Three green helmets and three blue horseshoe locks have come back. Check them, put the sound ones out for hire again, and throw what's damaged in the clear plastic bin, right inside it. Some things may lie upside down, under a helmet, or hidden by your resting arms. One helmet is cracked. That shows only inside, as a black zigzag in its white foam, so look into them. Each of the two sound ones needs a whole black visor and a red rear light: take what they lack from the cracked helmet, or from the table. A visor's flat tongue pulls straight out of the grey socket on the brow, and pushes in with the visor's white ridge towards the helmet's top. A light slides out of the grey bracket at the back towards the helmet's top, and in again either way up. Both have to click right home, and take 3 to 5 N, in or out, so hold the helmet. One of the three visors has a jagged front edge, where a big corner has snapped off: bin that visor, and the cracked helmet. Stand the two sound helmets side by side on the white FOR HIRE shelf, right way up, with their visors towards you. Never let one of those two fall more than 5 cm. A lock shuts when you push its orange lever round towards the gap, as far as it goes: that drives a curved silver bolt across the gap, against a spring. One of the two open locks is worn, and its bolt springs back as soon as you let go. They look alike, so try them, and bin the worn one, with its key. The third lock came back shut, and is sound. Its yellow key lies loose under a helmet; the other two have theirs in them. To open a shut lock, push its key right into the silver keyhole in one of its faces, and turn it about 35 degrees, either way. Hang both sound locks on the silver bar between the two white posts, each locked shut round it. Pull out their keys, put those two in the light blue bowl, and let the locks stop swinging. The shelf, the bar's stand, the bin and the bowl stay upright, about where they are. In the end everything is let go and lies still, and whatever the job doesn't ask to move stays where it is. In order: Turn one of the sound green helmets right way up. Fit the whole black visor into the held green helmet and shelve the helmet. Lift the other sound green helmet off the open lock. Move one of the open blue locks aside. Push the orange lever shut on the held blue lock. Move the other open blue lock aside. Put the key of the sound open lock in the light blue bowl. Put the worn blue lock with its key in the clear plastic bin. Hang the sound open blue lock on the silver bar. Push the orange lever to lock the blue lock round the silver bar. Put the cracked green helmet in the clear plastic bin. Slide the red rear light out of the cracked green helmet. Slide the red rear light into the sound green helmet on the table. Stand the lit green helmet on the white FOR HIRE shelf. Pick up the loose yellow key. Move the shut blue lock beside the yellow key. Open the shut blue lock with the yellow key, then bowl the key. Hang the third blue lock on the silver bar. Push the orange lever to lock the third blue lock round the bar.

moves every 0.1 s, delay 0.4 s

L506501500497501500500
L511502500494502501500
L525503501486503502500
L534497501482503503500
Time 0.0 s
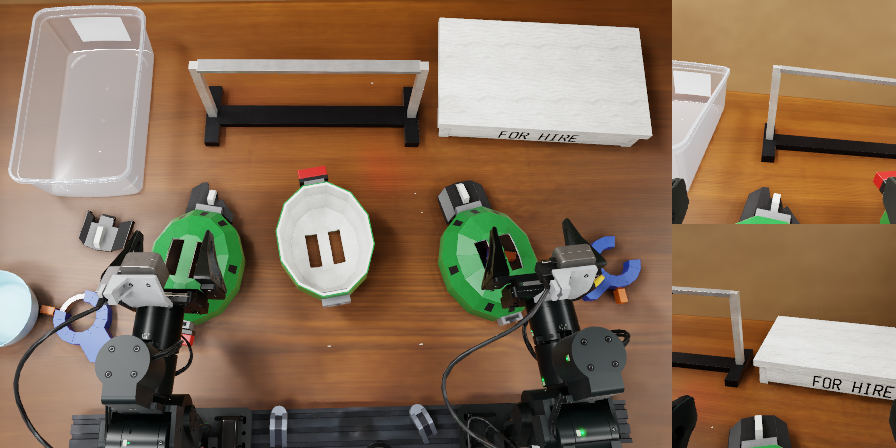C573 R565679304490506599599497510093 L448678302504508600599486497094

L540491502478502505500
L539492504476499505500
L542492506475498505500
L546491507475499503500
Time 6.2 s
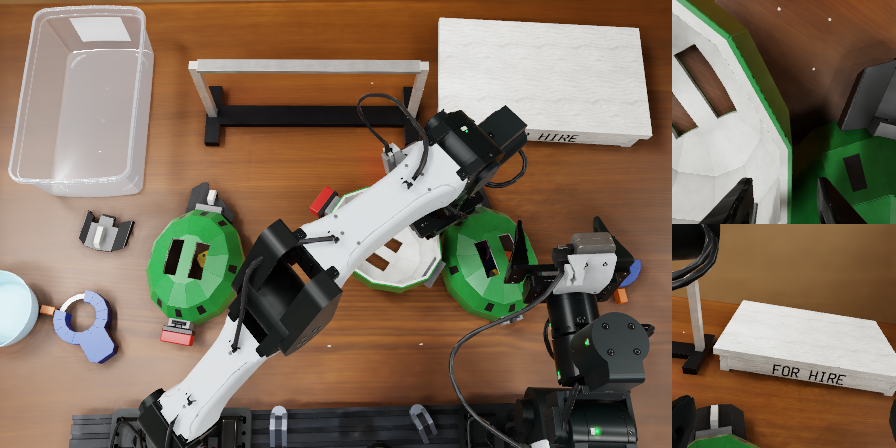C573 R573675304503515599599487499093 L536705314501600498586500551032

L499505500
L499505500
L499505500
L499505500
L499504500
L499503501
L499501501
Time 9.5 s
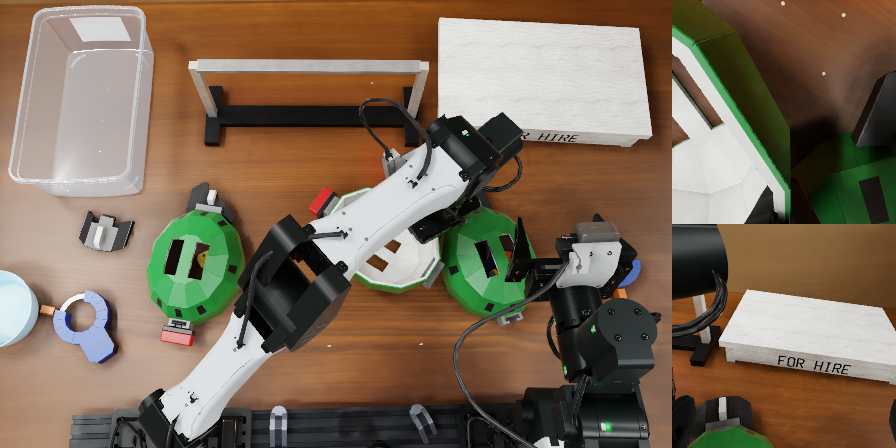C573 R572673305500526597600492502093 L536708313500600497587502549006

R455474502478487533460 L474424479523507466495
R453474501478486534460 L473428477523508466495
R453473500477486534462 L474431475524509466495
R453472499477486533479 L475432474524509465495
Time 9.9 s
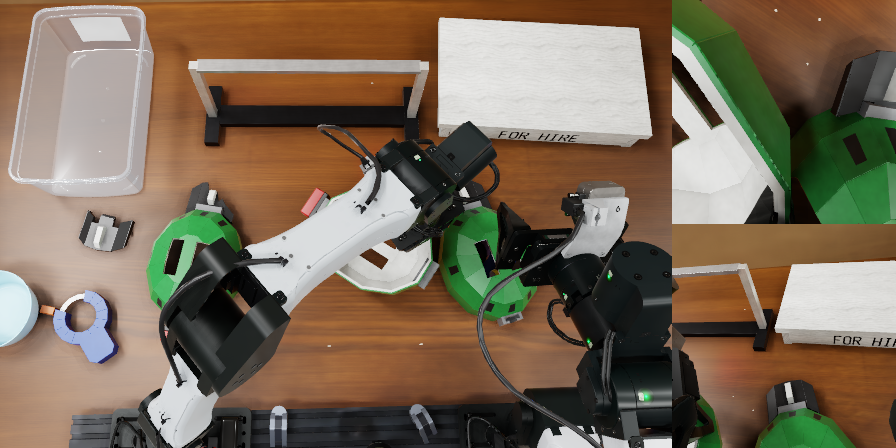C573 R562665307482546587598519510093 L532698311522597513584474548006

R454471498477486533490 L475431472525510465495
R454470496476486533500 L475431471525511465495
R454471495475485533500 L476431469526511465495
R454467494476485533500 L477432468527512465495
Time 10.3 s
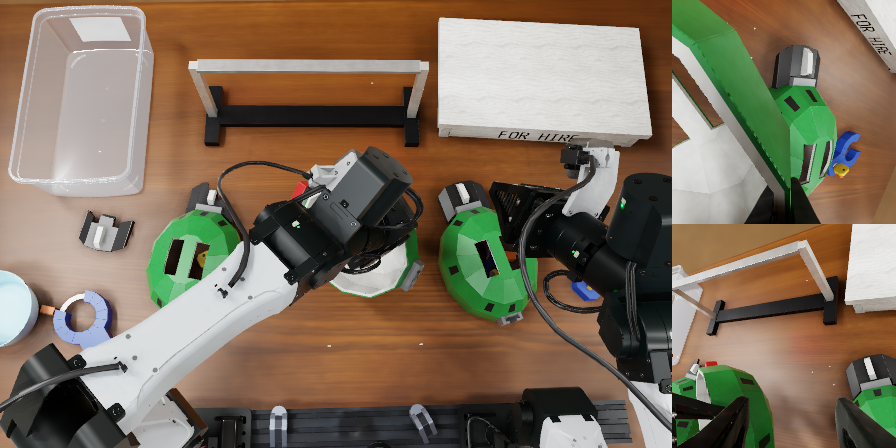C573 R551657309458557570586550511038 L522679306555576535568435534006

R454468491476485532500 L477433465527512466495
R454469489475485531500 L476434463526513466495
R456476483478484525500 L476437462525513468495
R457483479481484520500 L476441461523513469495
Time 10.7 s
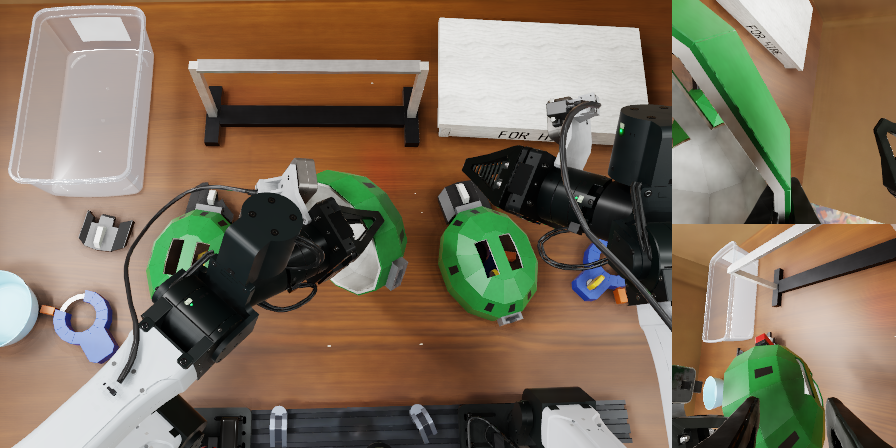C573 R539650312434556550566575503033 L512660301578539548539409511006

R466490478487486513500 L483455465518512477495
R474494481491489508500 L488468470512510484495
R485495487495493505500 L494482477508508491495
R490496490497495504500 L495486482507505495495
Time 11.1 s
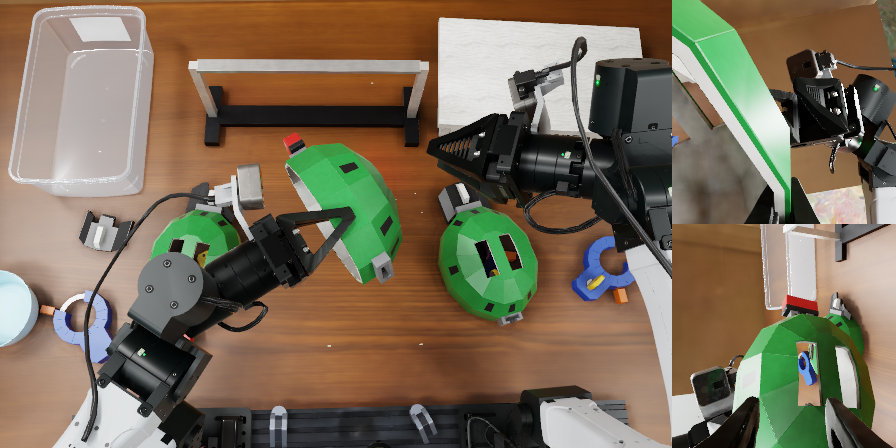C573 R527643312415544529545589493033 L503641295587492549502402482006

R494496493498497503500 L496487484507504497495
R494497493498497503500 L496486485508502497495
R494497493498497503500 L496486485509502497495
R494497493498497503500 L496485485509502497495
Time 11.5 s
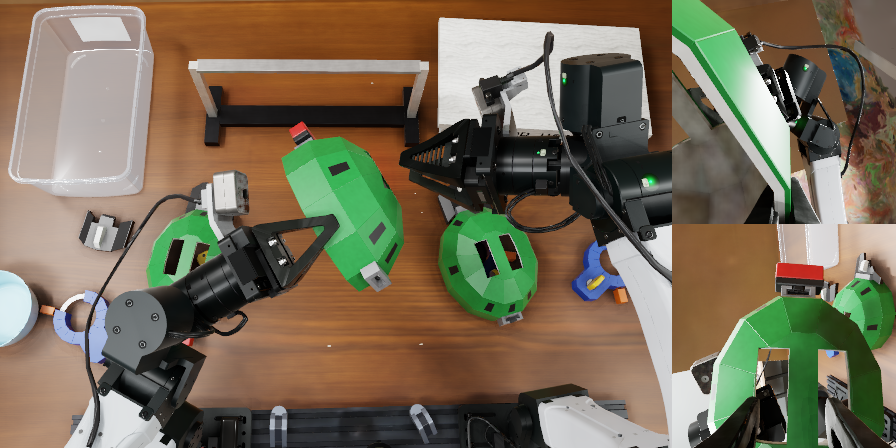C573 R520641308410541518539591490033 L500634291587474542484404475006

R496498494499497502500 L497488488508501498495
R498499496 L498493493505501499495
R499500498 L499497497
hold
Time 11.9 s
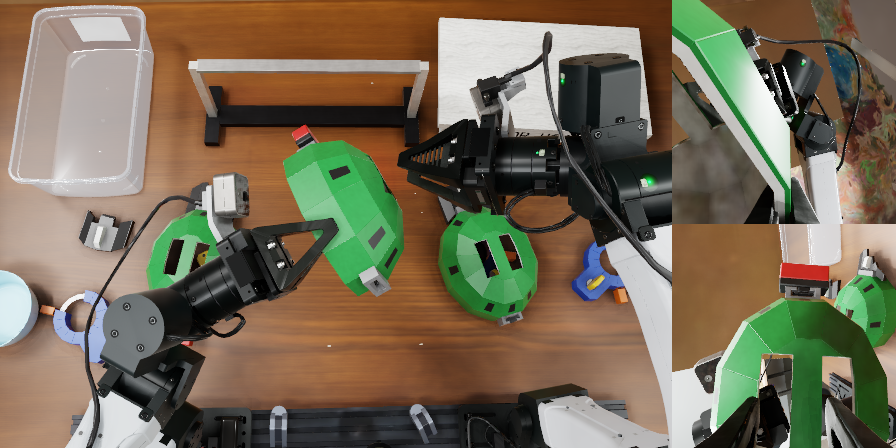C573 R519641308410540517538592489033 L500633289587472540482405474006

hold
hold
hold
hold
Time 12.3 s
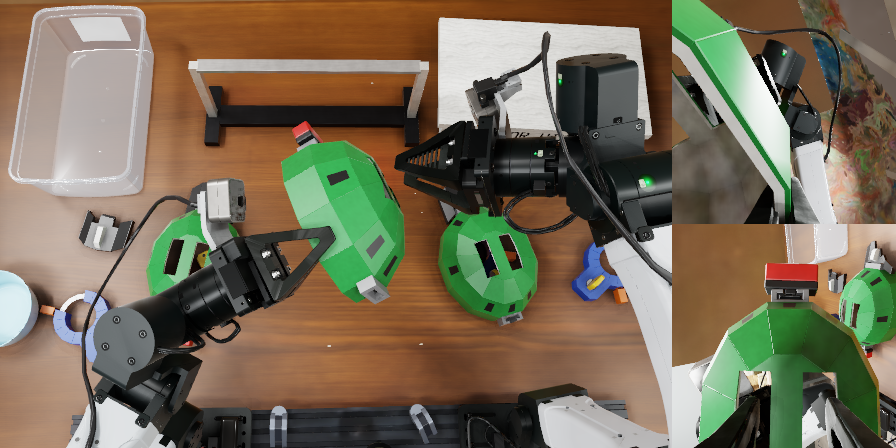C573 R519640307409538515537592489033 L500630287588469537480407470006

hold
hold
hold
R498501499
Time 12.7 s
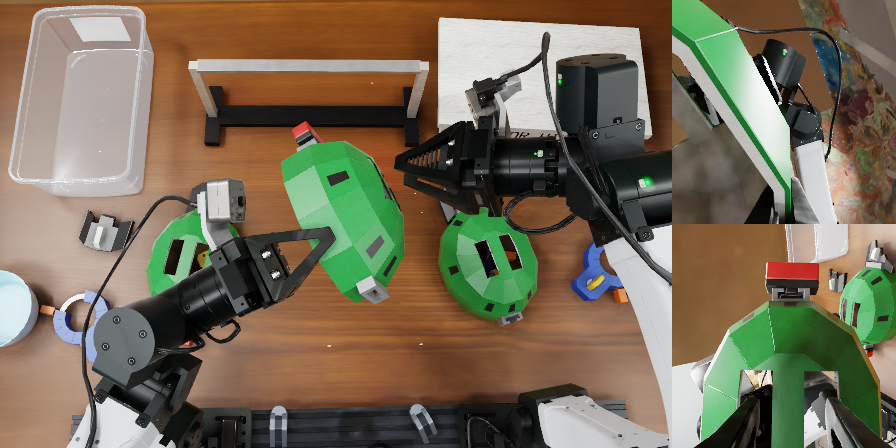C573 R519640307409538515537592489033 L499630287588469537480407470006

R496501498500499500500
R492502495499497500500
R489504493499495500500
R487505492499495500500
R486505493499494500500
R489505495499496500500
R492505497499497499500
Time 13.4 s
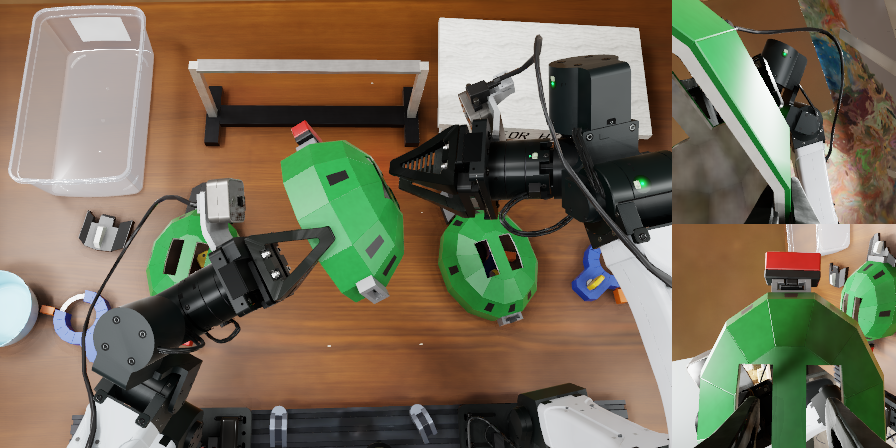C573 R517640305408538512537592490033 L499630287587469537480407469006

R496504499
R498504501
R499503502
R500503502
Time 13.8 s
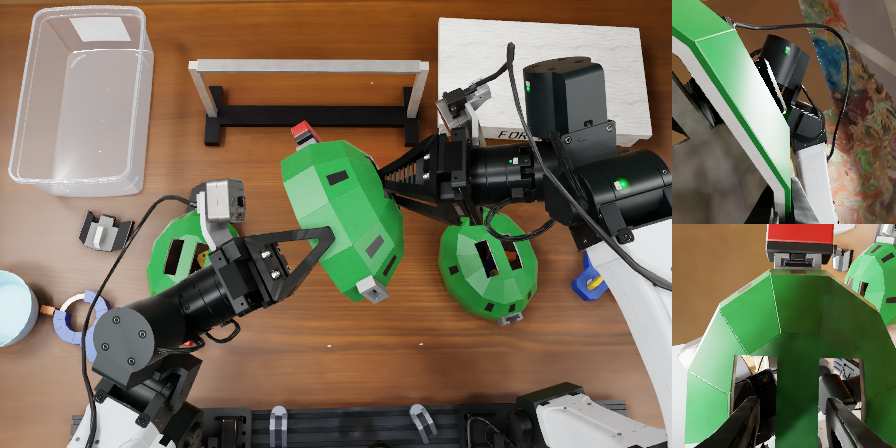C573 R512641302408538506538592492033 L499630287587469537480407469006

R500503502
R500503502
R500503502
R500502502
R500502502
R500502502
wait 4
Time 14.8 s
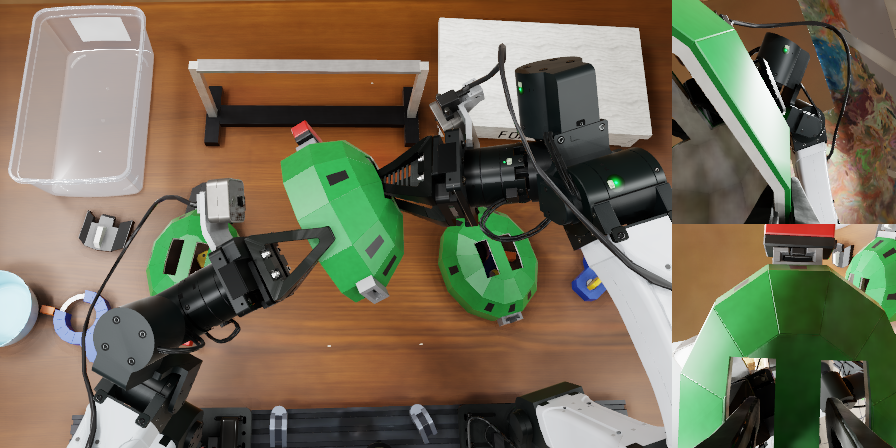C573 R511642302408539505538592492033 L499630287587469537480407469006

R500501500499500500466
R500501499499500500466
R500500499499500501483
R500500499499500501483
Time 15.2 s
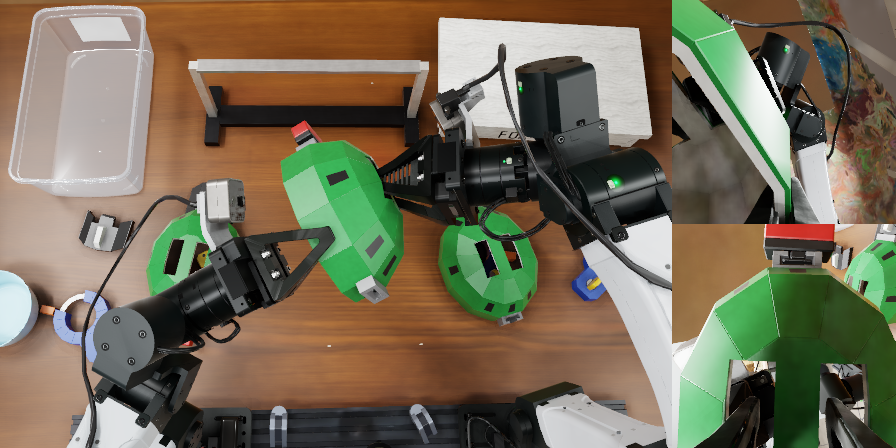C573 R511642302408539505539592492033 L499630287587469537480407469006

R500500499499500501483
hold
hold
hold
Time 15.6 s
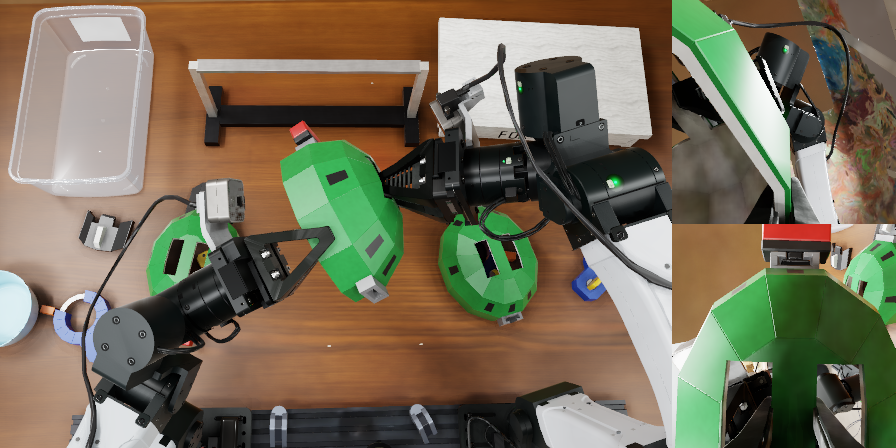C573 R511642302408539505539592492018 L499630287587469537480407469006

hold
hold
hold
hold
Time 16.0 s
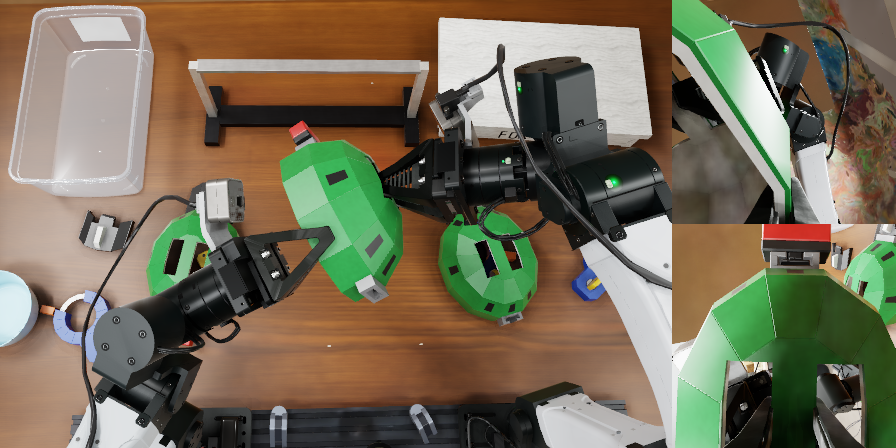C573 R511642302408539505538592492018 L499630287587469537480407469006

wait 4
L501500500500500500528
L501499500500500500528
R500497499 L500501500500500501518
R500493499 L501502501
R500493499 L502502500
R500493499 L502502500
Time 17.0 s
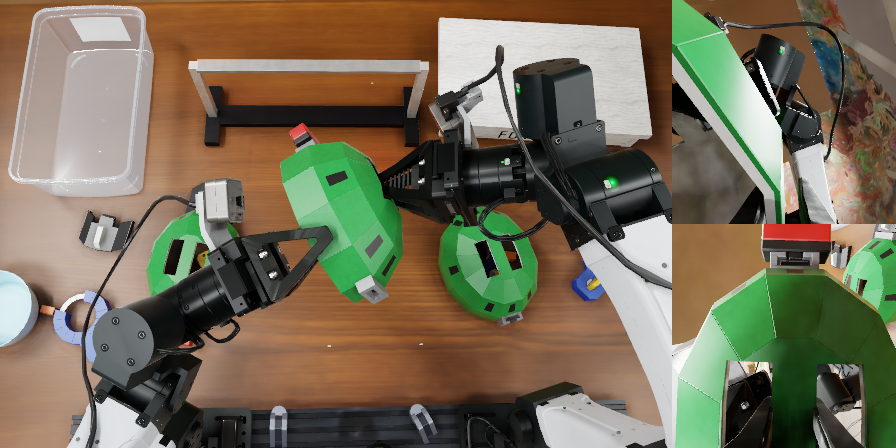C573 R511643302408539505539592490018 L499630287587468538480407468023

R499493499 L501502501
R499493499
R499493499
R500493499
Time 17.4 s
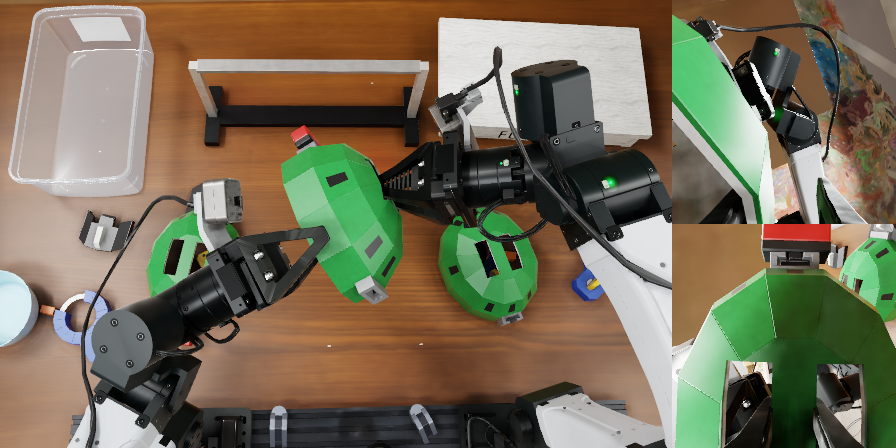C573 R512644302408540505539591490018 L499630287587468538480407468032

R500494499 L497502495501500499500
R500495499 L494504492502499499500
R499497499 L486512485504496498500
R500497500 L479522481505494498500
L476529491507489501500
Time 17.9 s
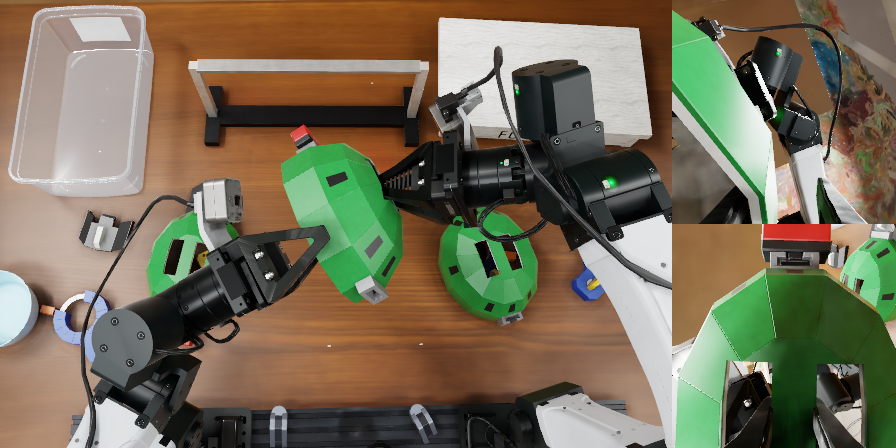C573 R511643302408539505539592490018 L499630287587468538480407468032

L478532503507486505500
R500502501 L482537525507481514500
R500502501 L484539539507478520500
R500502501 L482542549508476526500
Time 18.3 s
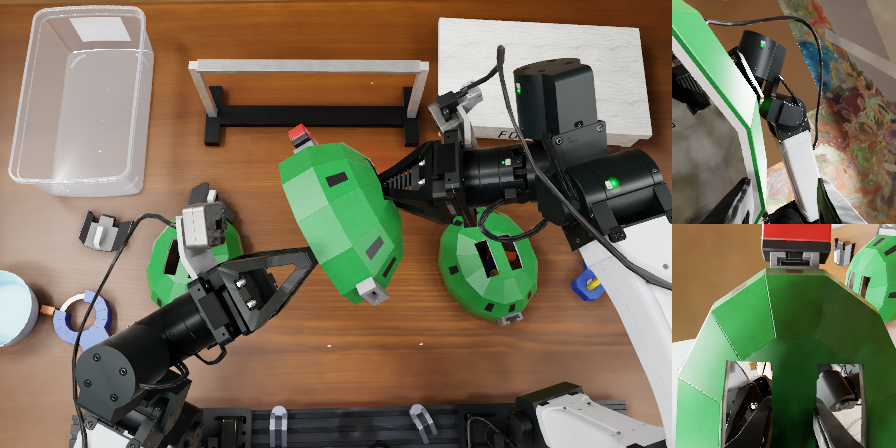C573 R511642302408538504537592491018 L494629281584462538478411459032

R501502501 L479543553508475529500
R501502501 L473541551510476532500
L468535548512478534500
L462532544512480535500
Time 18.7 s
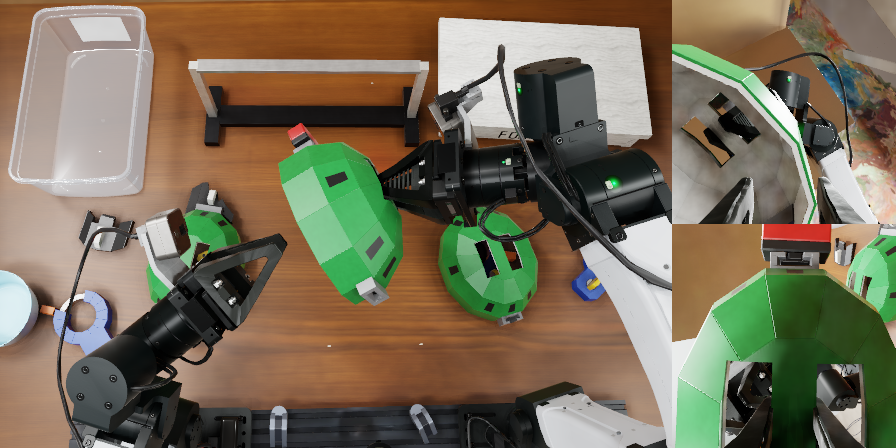C573 R511642302408538504537592491018 L486636288578468553499414449032

L459533541511482536500
L455535536509484536500
L453536532508486536500
L450536527506489536500
